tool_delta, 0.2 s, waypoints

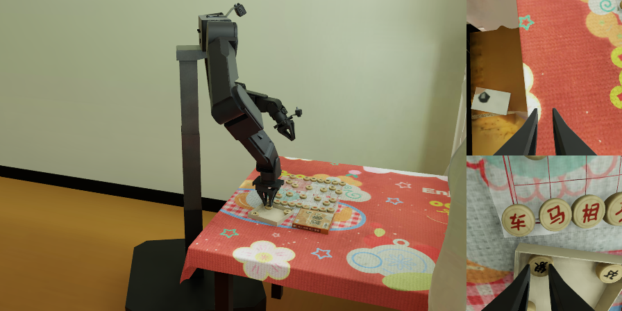R 129 772 1603, 3 100 5, 90 0 -44, 19. L 273 686 2119, 50 83 -25, -44 0 -90, 16. Base. Camera 797, 0 34 94, 100 0 0

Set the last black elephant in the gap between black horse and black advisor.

R488504500500497501500 L499500501500500500500 B500500500
